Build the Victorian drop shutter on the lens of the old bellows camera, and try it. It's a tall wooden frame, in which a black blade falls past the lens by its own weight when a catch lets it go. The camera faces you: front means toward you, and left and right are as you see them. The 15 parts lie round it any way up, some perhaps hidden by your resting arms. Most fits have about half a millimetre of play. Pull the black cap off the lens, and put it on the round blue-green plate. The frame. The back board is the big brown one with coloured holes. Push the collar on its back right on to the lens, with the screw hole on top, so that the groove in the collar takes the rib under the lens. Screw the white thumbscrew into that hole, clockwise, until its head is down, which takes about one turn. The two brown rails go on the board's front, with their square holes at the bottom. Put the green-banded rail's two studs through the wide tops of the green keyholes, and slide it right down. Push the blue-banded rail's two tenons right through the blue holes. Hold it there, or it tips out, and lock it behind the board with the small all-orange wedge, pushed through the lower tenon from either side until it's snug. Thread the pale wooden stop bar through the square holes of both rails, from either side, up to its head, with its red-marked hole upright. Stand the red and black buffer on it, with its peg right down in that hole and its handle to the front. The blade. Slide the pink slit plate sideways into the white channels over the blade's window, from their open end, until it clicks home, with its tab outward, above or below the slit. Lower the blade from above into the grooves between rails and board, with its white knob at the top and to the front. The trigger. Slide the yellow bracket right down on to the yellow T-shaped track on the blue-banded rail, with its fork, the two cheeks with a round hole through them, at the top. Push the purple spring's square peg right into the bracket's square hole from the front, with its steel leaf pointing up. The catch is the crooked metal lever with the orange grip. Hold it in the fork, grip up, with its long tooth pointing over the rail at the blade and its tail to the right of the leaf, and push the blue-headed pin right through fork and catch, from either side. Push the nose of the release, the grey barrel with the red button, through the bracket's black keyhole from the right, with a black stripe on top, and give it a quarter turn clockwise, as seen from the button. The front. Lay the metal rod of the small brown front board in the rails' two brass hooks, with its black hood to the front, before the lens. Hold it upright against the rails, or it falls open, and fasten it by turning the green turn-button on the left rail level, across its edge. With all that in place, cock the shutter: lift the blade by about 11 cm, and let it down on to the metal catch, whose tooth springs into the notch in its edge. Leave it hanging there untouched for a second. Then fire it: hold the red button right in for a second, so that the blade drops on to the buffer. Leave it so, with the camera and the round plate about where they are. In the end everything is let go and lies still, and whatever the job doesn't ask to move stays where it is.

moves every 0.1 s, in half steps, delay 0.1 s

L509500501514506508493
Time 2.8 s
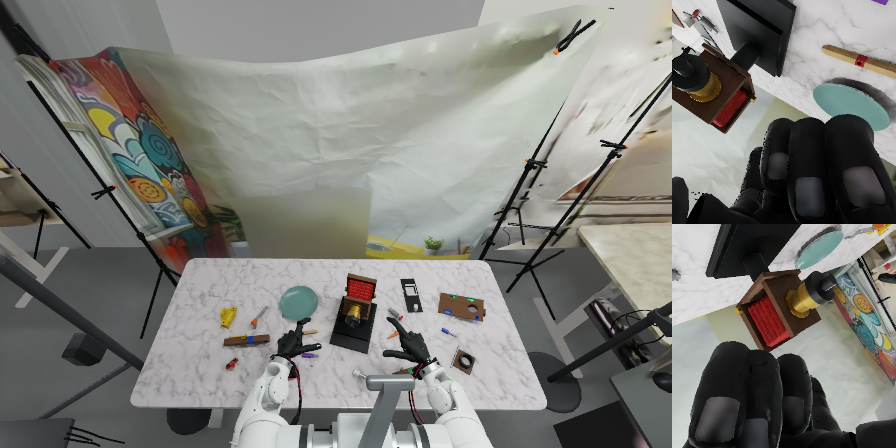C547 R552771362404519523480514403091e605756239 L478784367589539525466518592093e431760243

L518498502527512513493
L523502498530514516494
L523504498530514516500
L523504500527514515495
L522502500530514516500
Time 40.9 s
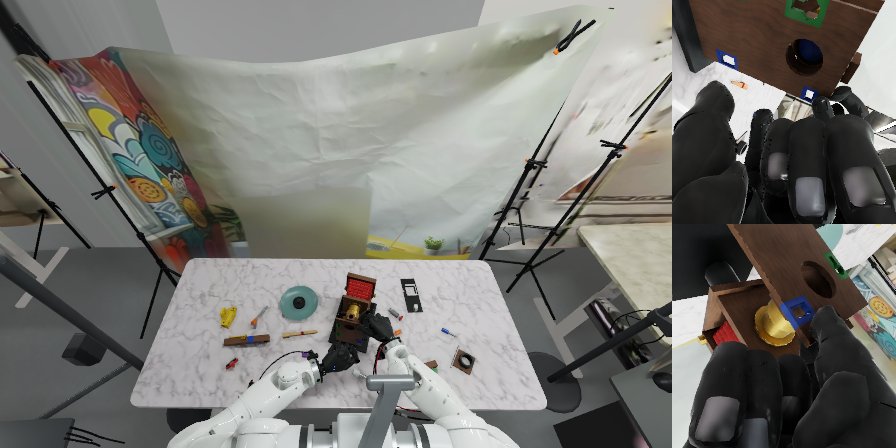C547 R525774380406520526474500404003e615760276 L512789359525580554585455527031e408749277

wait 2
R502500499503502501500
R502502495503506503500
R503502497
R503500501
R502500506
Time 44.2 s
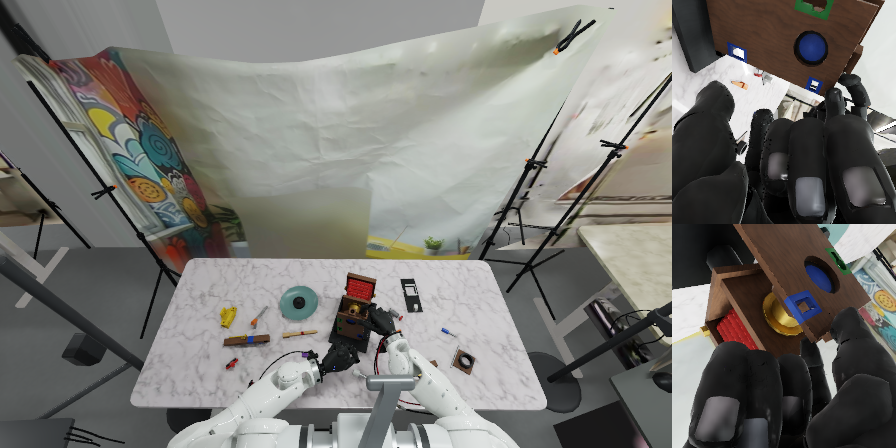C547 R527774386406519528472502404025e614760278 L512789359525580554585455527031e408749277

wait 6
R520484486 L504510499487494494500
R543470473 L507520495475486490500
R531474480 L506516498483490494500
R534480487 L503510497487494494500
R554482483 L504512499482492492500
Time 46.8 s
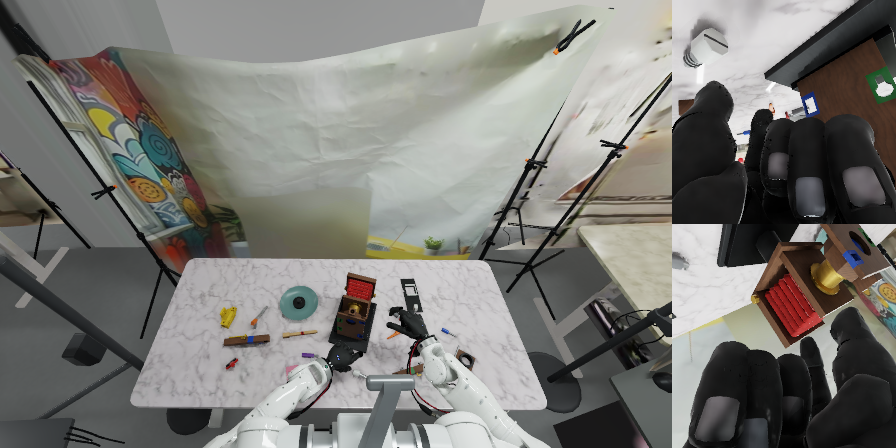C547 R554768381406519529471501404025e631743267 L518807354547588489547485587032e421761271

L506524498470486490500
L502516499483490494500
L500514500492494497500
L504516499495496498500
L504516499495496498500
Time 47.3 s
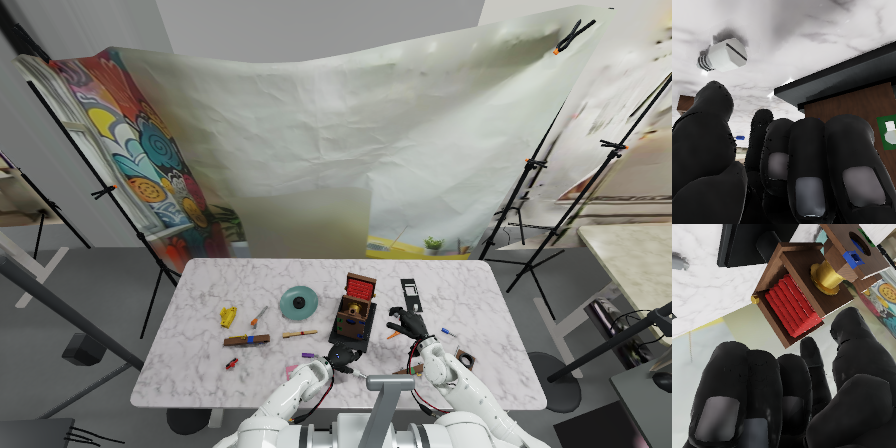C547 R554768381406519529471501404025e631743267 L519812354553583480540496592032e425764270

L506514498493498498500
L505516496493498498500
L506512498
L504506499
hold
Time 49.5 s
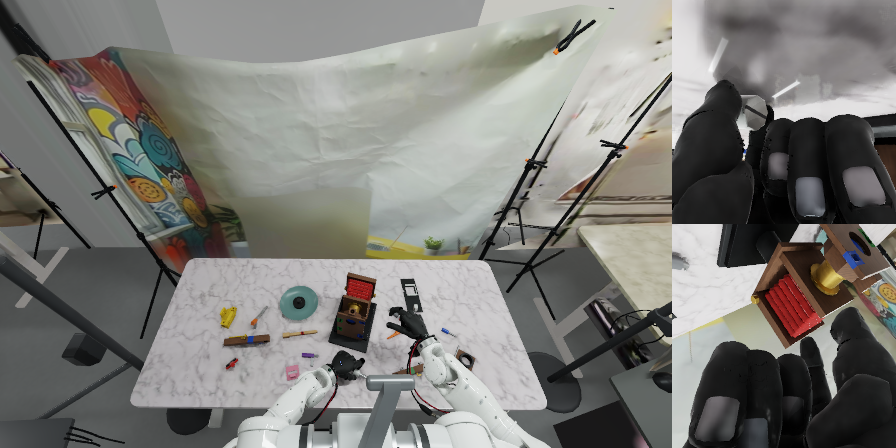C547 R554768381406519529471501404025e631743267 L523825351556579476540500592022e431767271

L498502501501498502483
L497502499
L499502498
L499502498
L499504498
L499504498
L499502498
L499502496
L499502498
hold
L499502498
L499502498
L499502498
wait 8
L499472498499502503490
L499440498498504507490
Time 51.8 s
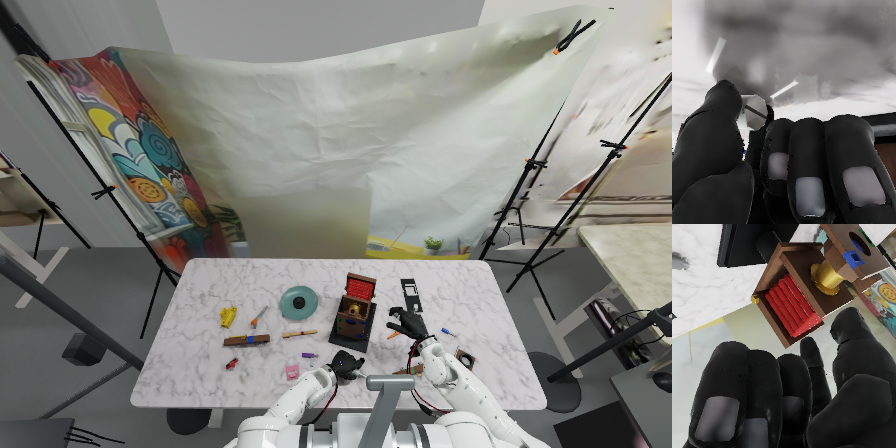C547 R554768381406519529471501404025e631743267 L523825350554580475540502592022e431767272

L529426497502510516490
L557432493503516525490
L571438490502518527490
L564444493502518527490
L533442502508514527490
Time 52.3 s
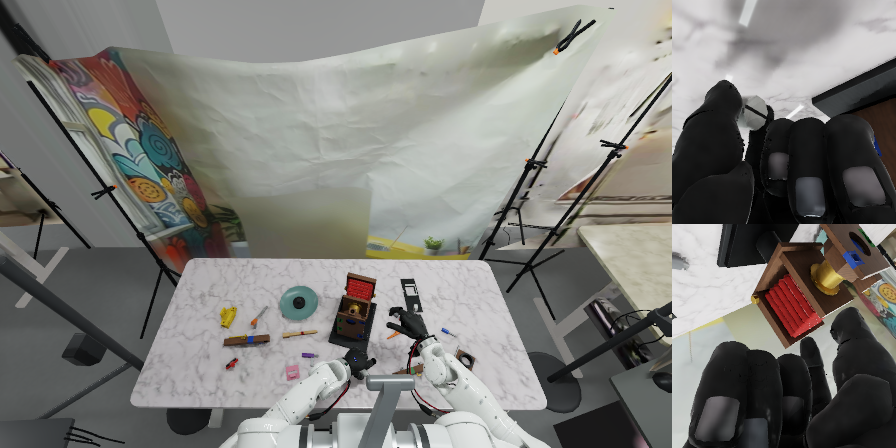C547 R554768381406519529471501404025e631743267 L533812347530590468549514586022e434768278

L504438511515510527490
L485440517522502524490
L481440518528500521490
L472444515526500522490
L467442519526498522490
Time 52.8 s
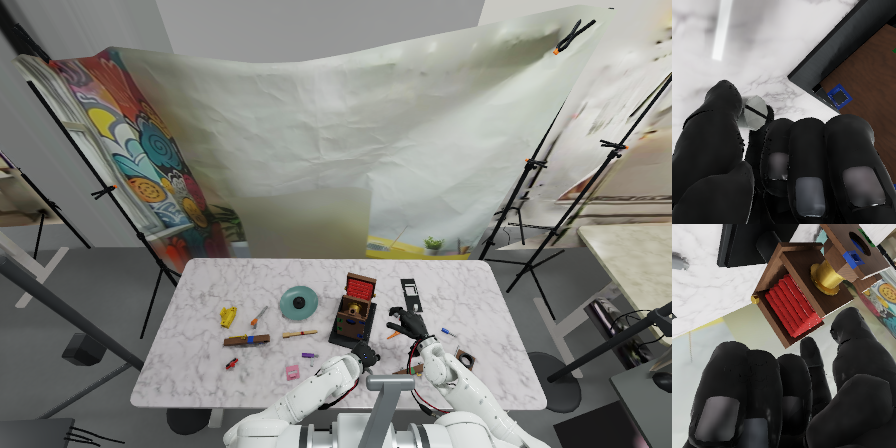C547 R554768381406519529471501404025e631743267 L528799350506599484548511587022e437768287

L464440525528498523490
L469440525528500523490
L468434534520494518490
L468426545511490513490
L475414563505484509490
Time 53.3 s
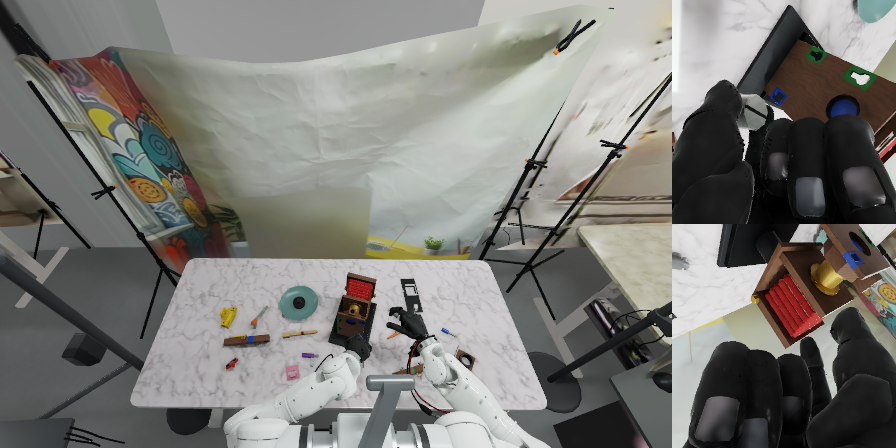C547 R554768381406519529471501404025e631743267 L518785357486599501541505591022e439766294

L481410574503482507490e561494562
L492418578504482509490e569488568
L499428575505482513490
L506442566509486522490
L509450557513488527490
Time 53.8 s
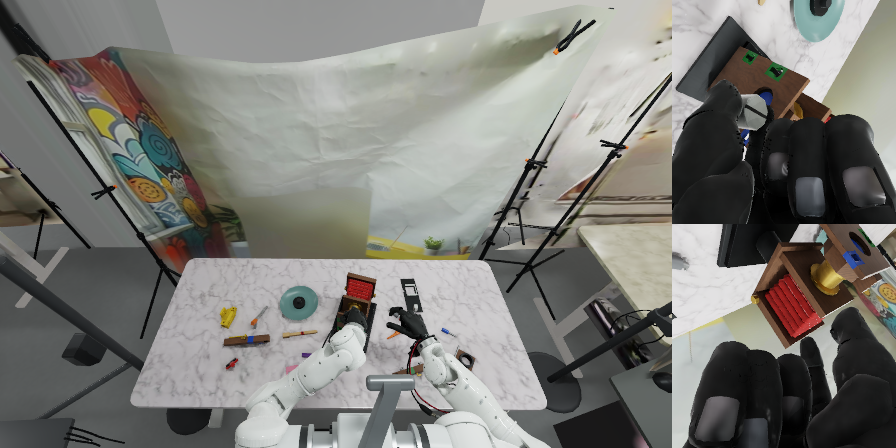C547 R554768381406519529471501404025e631743267 L515767375472596501525506597022e455763307

L512458549512490532490
L512460549512490532490
L516480537504488526490
L507470545508488531490e577480505
L511474539509490529490e560476511
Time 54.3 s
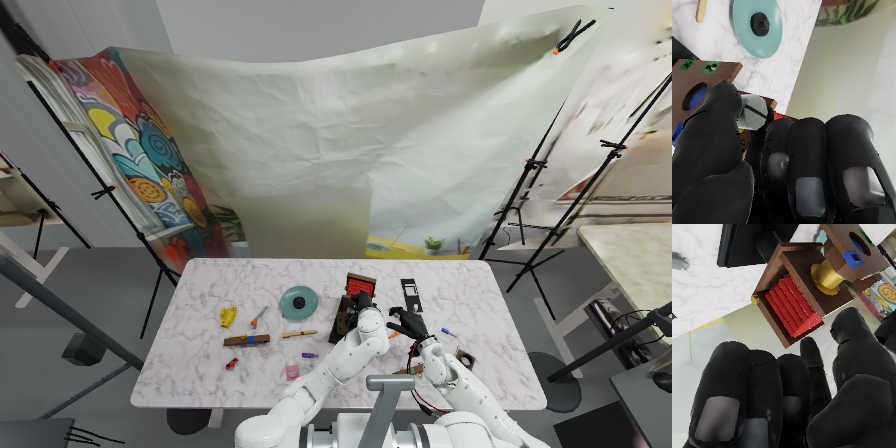C547 R554768381406519529471501404025e631743267 L517757386445583506513502599022e476760311

L509482533508492525490
L508486527505494519490
L508498514504496511490
L505508507504498505490e515506483
L503512503e517510476
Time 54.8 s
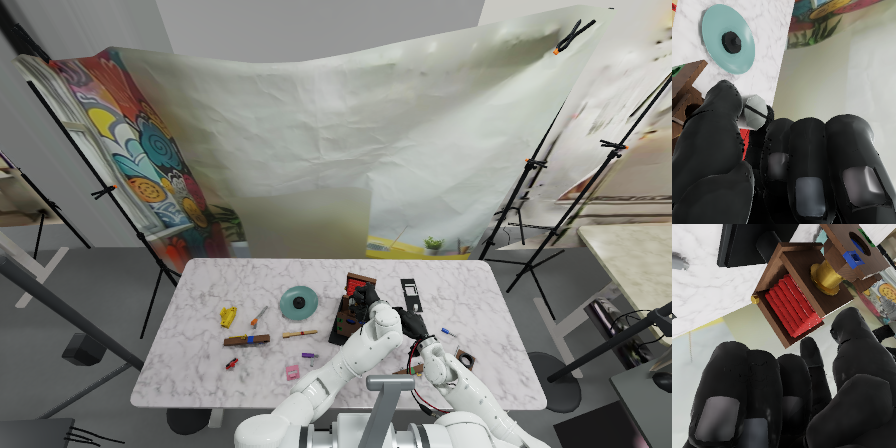C547 R554768381406519529471501404025e631743267 L517755391432573506506498600022e484757312

L506518500500502500490
L503516501
L503514503501500502490
L501508504e513504484
L503502503e513504484
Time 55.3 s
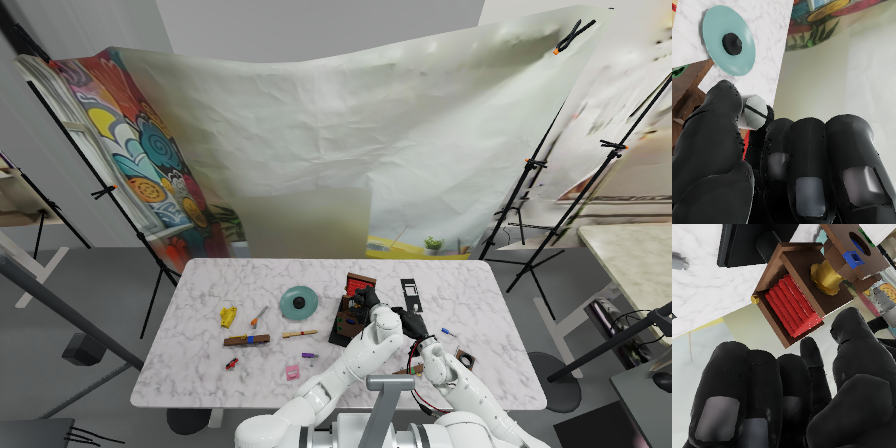C547 R554768381406519529471501404025e631743267 L517759391431572506506497600022e485758309

L504502500
hold
L503498503
L503498503
L503498503
L503498503
L503498503
hold
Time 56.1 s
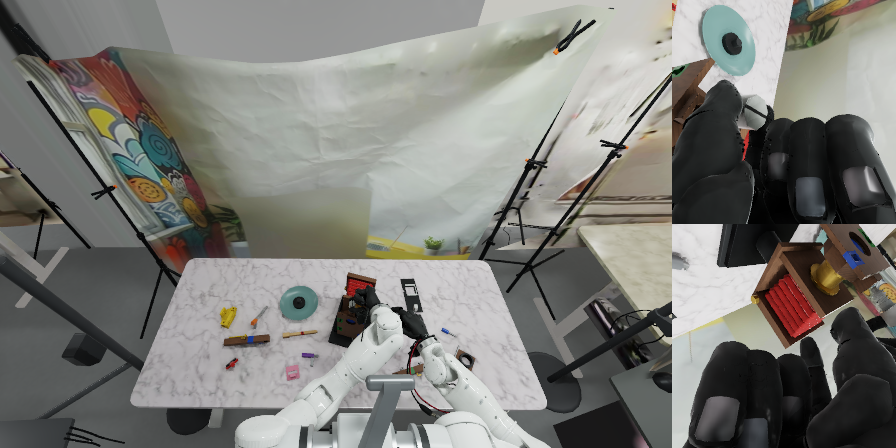C547 R554768381406519529471501404025e631743267 L518760391431572506506498600022e487759308

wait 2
L502502499502502499490
L503508497502504499490
L502512495
L501510497
L502508499e509506484
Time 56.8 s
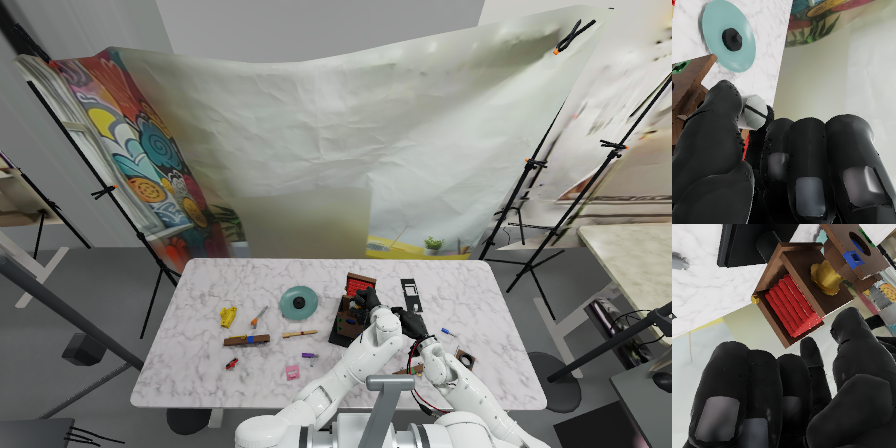C547 R554768381406519529471501404025e631743267 L519761391432573508508497600022e486760307

L499510498e510508481
L500512496
L497510499
L498508501
L497510499
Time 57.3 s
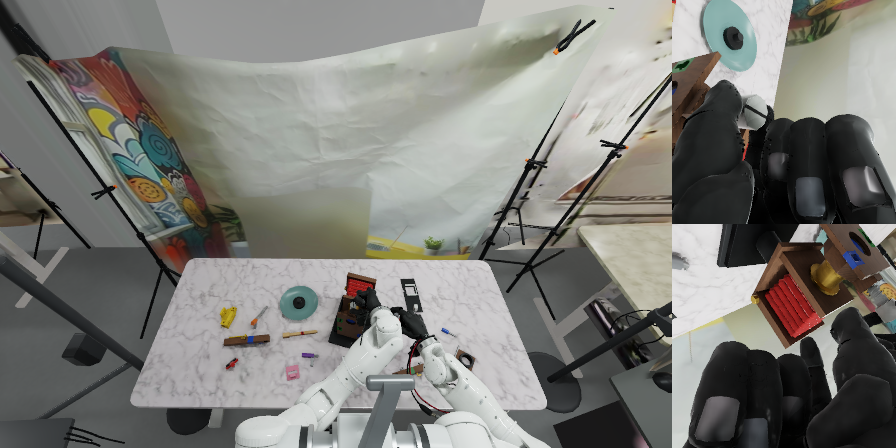C547 R554768381406519529471501404025e631743267 L519762391432573508508497600022e487761305

L497510499
L499512498e503506486
L500516500e505506485
L499520498
L500500500500500500490
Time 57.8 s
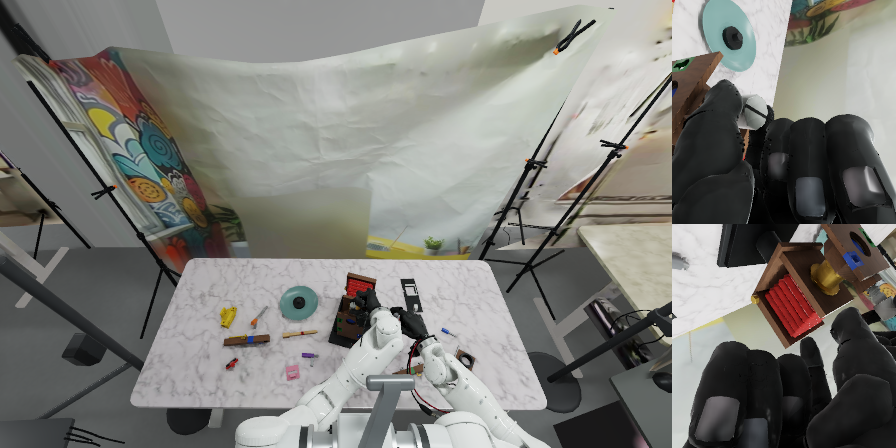C547 R554768381406519529471501404025e631743267 L519763391432572509508495600021e488761303

hold
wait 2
L500500500496500500490
L499498503490500502490
L499500503494498502490
L499502503
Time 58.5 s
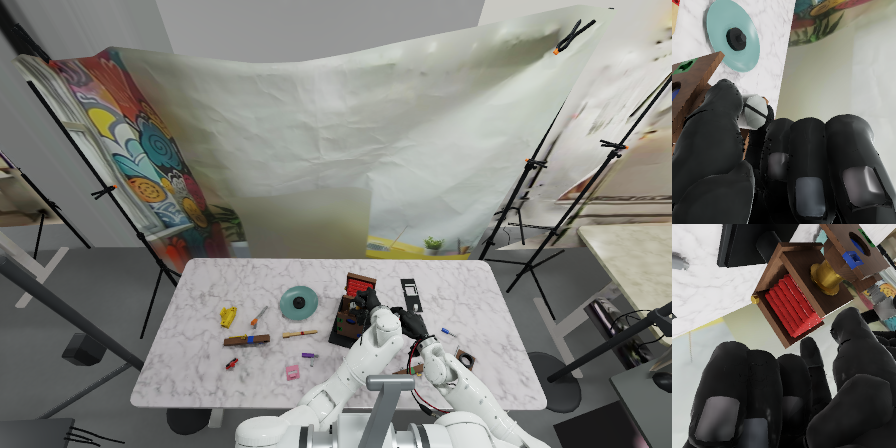C547 R554768381406519529471501404025e631743267 L519763392431573506508500600021e489760304

L498506501
L498506501
L498512501
L500500500
hold
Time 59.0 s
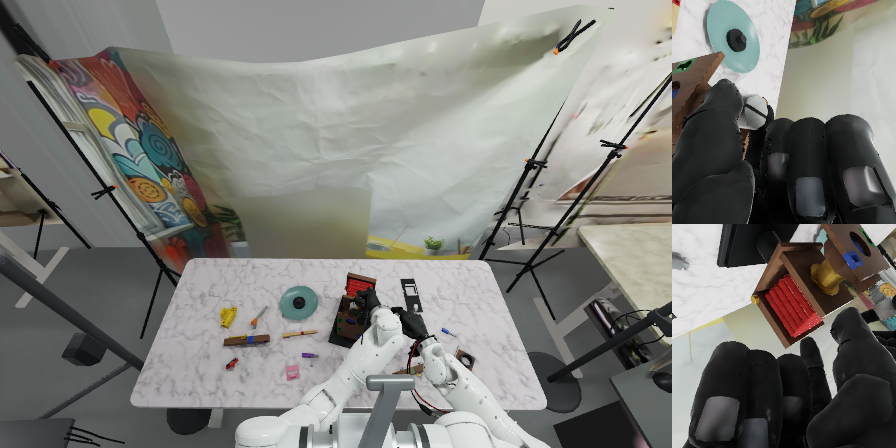C547 R554768381406519529471501404025e631743267 L519763392431572506507499600021e489760304

hold
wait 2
L498500501501498497490
L498498501
L498500501
L498502501
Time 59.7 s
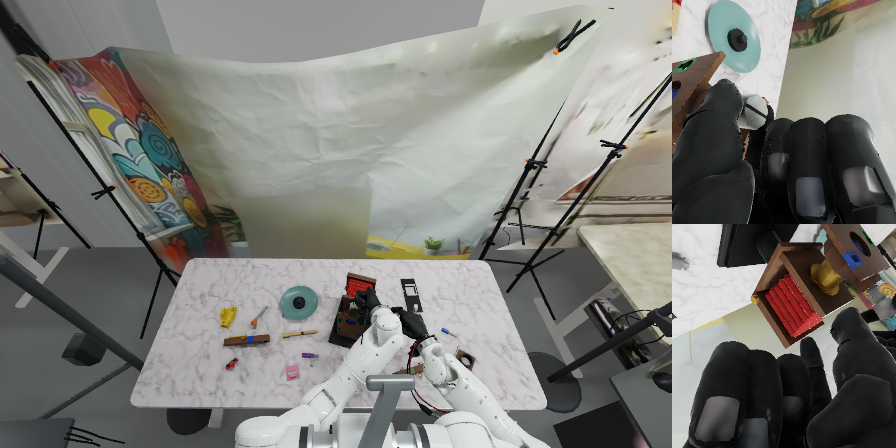C547 R554768381406519529471501404025e631743267 L519763392432573505507499600021e489760304

L498504501
L498506501
L500500500
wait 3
L500498500
L500496500497498499490
L500500500
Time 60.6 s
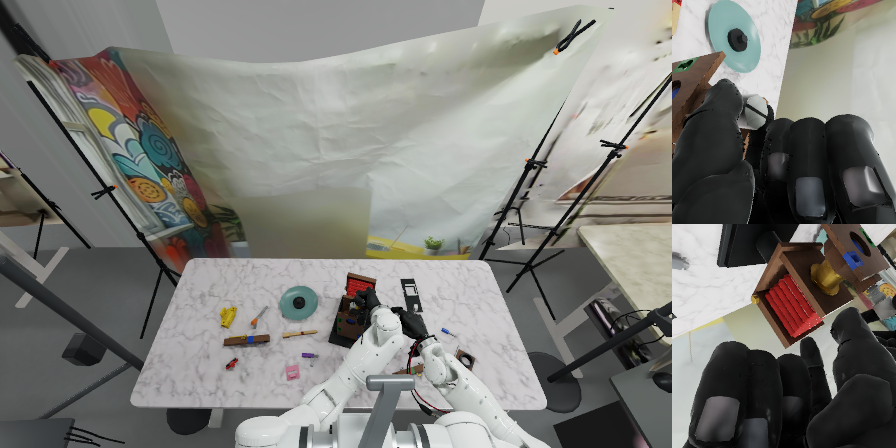C547 R554768381406519529471501404025e631743267 L519763392432573504506500600021e490760304

L500502500
L500504500
L500506500
L500512500
L500516500
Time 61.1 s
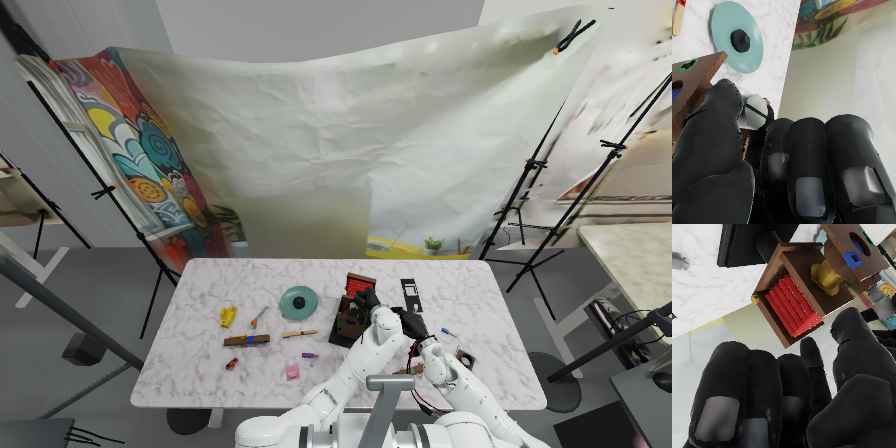C547 R554768381406519529471501404025e631743267 L519764392433574504506500600021e490760304

L499512498
L499508498
L500506500
L500506500
L500508500
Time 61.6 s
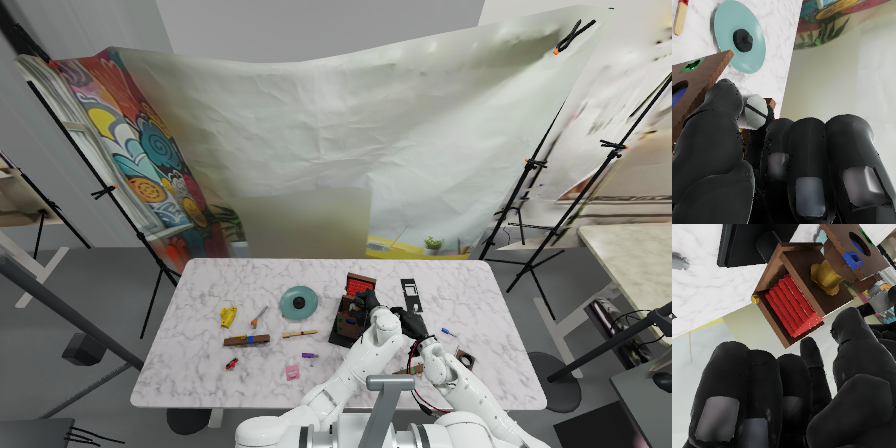C547 R554768381406519529471501404025e631743267 L519766392432574504506500600021e489760303

L500508500
L500508500
L500508500
L500508500
L500508500
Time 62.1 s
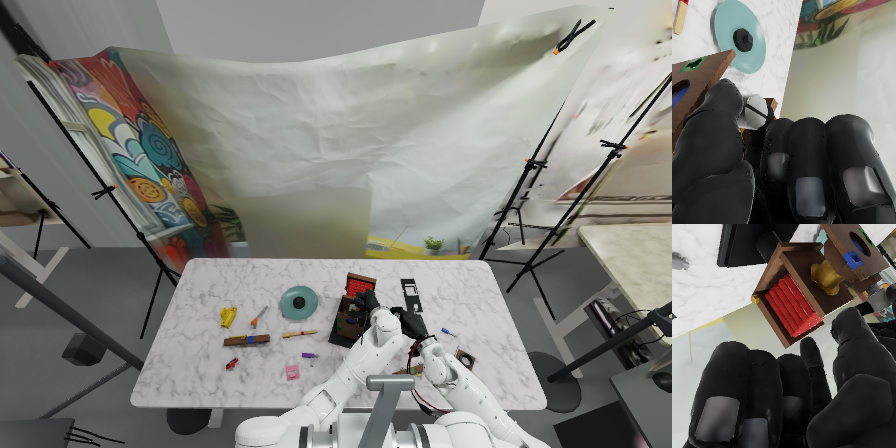C547 R554768381406519529471501404025e631743267 L519767392432574504505500600021e489760303

L500508500
L500508500
L500508500
L500508500
L500508500
L500508500
L500508500
L500504500499502498490
L498500501498502494490
L500504500
L500506500
L500508500
L500510500
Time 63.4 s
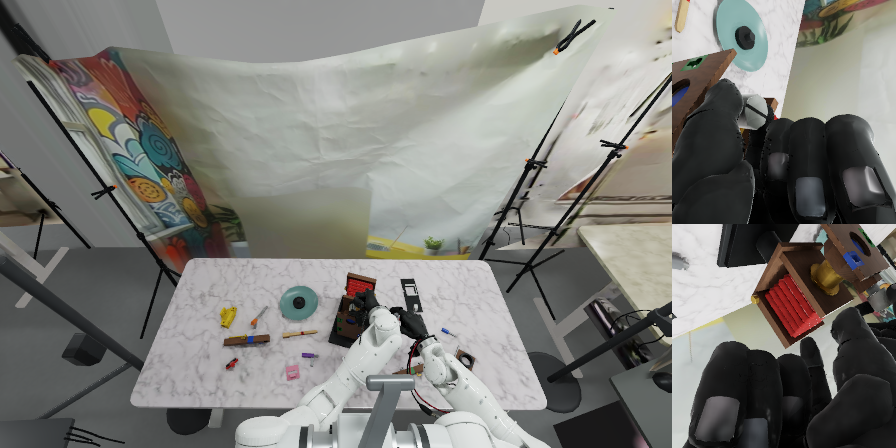C547 R554768381406519529471501404025e631743267 L519767392434575504506500600021e489761303

L500510500
L500508500
L500508500
L500508500
L500508500
L500508500
L500508500
L500508500
L499504498
L499500498
L499504498
L499506498
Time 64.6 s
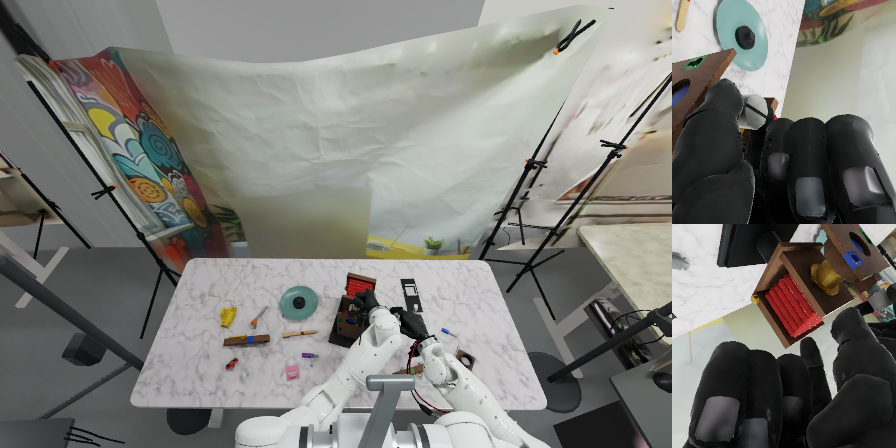C547 R554768381406519529471501404025e631743267 L519767392434575504506500600021e489761303

L499508498
L500510500
L500510500
L499510498
L499510498
L499510498
L499510498
L499510498
L499510498
L499510498
L500504500501500502490
L498500501503498501490
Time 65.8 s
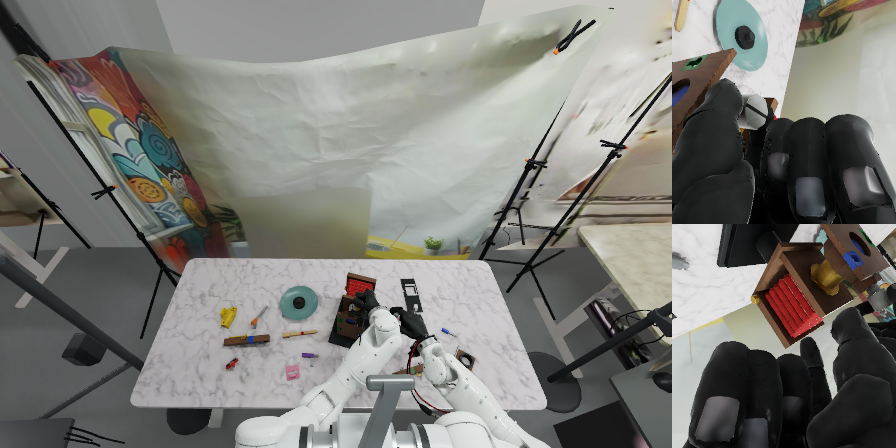C547 R554768381406519529471501404025e631743267 L519767392434575504506500600021e489761303

L497502499
L499504498
L497506499
L497506499
L498508501
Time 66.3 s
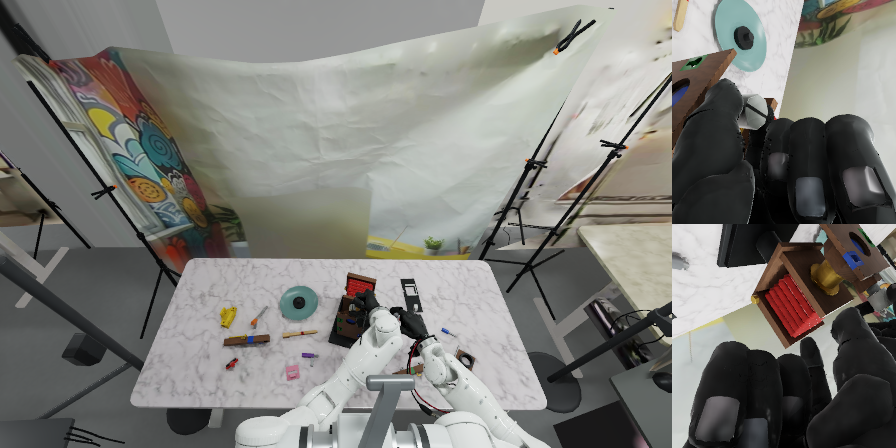C547 R554768381406519529471501404025e631743267 L519767391434575505505498600021e488761303

L498508501
L498508501
L500510500
L500510500
L500510500
L498510501
L498510501
L500510500
L500510500
L498510501
L498510501
L500506500500516500490
L499502498500532500490
L499502498500538500490
L499504498501538497490
